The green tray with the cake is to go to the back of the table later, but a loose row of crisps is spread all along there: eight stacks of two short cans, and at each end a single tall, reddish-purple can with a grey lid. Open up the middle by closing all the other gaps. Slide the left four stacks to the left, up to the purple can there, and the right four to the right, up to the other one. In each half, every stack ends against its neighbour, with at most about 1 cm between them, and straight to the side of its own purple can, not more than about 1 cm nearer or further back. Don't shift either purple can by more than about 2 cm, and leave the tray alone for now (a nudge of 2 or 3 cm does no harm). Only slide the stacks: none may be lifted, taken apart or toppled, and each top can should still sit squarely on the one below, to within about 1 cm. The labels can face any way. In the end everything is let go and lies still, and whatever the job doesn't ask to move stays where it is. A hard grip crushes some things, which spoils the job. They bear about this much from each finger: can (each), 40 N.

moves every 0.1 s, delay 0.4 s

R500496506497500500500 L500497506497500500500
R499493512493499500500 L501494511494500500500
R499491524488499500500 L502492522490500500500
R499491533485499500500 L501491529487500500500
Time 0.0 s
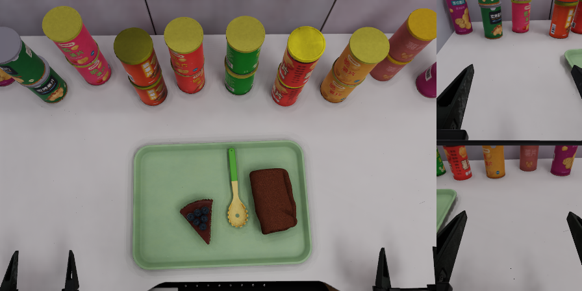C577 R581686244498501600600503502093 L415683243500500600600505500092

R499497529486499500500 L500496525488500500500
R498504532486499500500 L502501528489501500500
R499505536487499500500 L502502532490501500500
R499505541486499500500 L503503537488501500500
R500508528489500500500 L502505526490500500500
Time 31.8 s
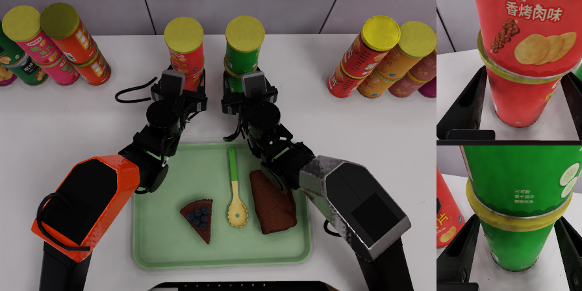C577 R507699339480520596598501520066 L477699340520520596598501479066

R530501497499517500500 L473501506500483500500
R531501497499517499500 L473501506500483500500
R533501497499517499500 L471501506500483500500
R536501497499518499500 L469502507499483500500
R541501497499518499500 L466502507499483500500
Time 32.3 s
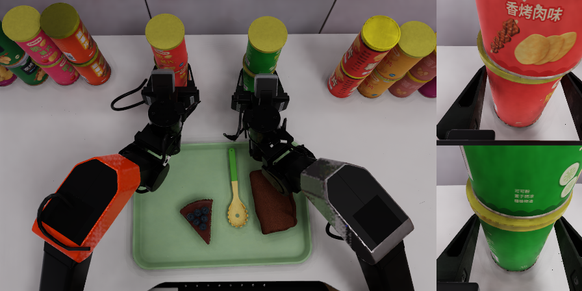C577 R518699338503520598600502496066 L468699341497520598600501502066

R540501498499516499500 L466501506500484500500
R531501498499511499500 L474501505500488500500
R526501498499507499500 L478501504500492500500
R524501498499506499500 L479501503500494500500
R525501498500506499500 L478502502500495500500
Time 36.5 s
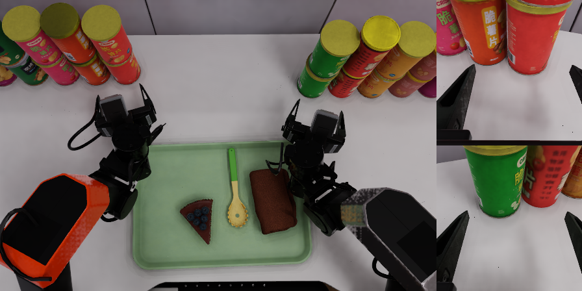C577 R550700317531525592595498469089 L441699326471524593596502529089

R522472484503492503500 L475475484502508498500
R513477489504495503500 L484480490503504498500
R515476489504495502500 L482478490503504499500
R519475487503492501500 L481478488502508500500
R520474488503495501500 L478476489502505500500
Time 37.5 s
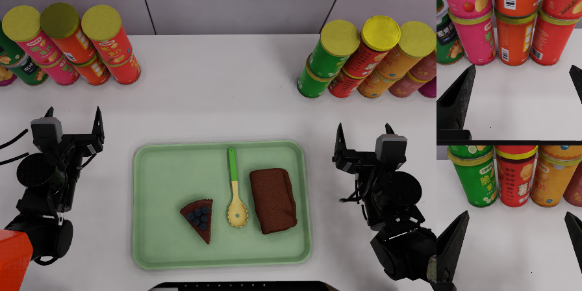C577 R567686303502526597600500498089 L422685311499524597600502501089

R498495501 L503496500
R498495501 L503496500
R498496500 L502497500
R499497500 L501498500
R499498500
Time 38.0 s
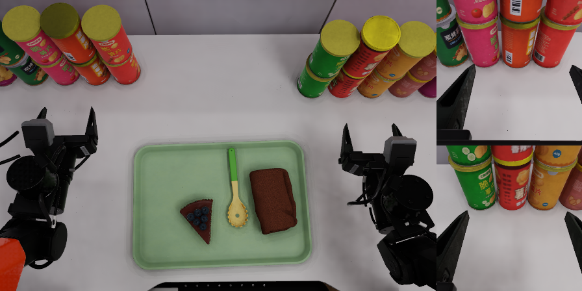C577 R568684302501524597600500499089 L420683310499523597600501501089

hold
hold
hold
hold
hold
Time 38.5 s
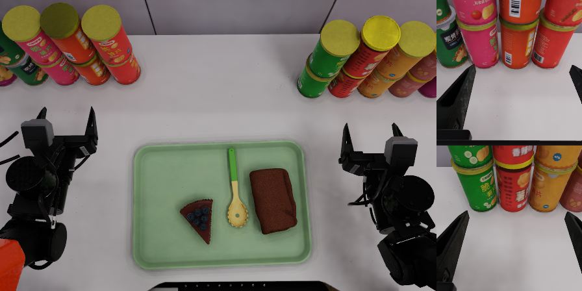C577 R568683302500523597600501500089 L421682310500523597600501500089

hold
hold
hold
hold
hold
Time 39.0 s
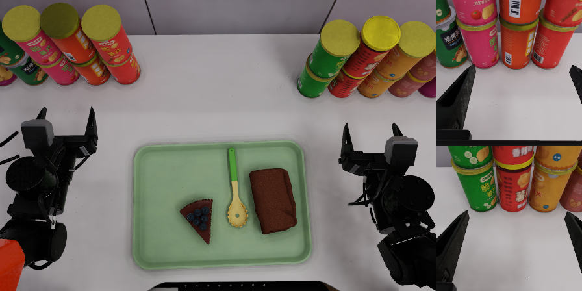C577 R568683302500523597600501500089 L421682310500523597600501500089

hold
hold
hold
hold
hold
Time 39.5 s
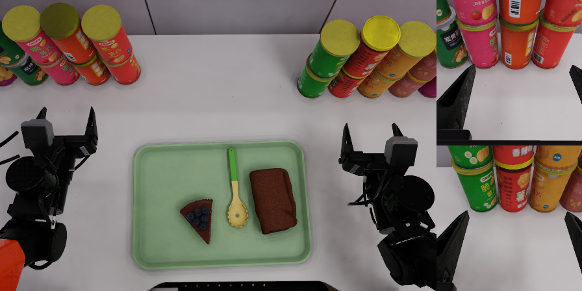C577 R568683302500523597600501500089 L421682310500523597600501500089

done
